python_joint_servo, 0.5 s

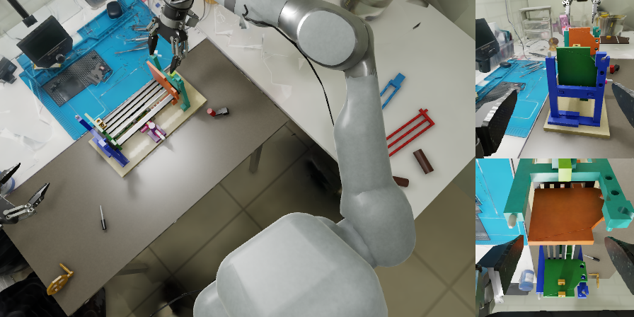R joints 55 72 -106 47 -108 1 82, 616 -71 210, -12 49 -86, -98 -21 1, 76. L joints 120 20 -56 -73 -104 -26 72, 525 329 213, 40 -90 -17, -91 -41 1, 83. Camera 98 34 1074, 22 -14 -96, -55 -84 0
right.servo_j([0.960, 1.261, -1.849, 0.813, -1.881, 0.020, 1.426])
right.gripper.move(0.076)
left.servo_j([2.097, 0.343, -0.986, -1.268, -1.810, -0.453, 1.264])
left.gripper.move(0.083)

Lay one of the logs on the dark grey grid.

right.servo_j([0.969, 1.260, -1.845, 0.783, -1.878, 0.015, 1.452])
right.gripper.move(0.075)
left.gripper.move(0.084)
